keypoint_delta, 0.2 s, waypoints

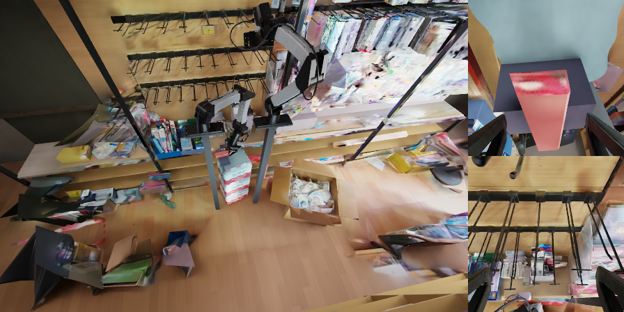R 112 428 1052, -14 55 82, 98 -2 18, 98. L -39 1116 886, -36 92 -17, 29 -6 -95, 74. Camera 1234, 0 80 60, 100 0 0

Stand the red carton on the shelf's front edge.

R500500500500500500500500500 L531516508471488494464479502
